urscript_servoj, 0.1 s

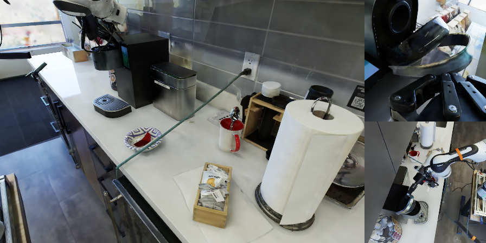R joints 24 8 7 -104 81 149 -29, 631 437 407, 40 83 -39, -19 49 85, 0. Camera 248 -577 540, 53 66 -54, 78 -62 1
servoj([0.4111, 0.1334, 0.1192, -1.8175, 1.4192, 2.6066, -0.5086])
rq_move(255)

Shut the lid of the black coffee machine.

servoj([0.4293, 0.0388, 0.1415, -1.9920, 1.5377, 2.6641, -0.6333])
rq_move(254)
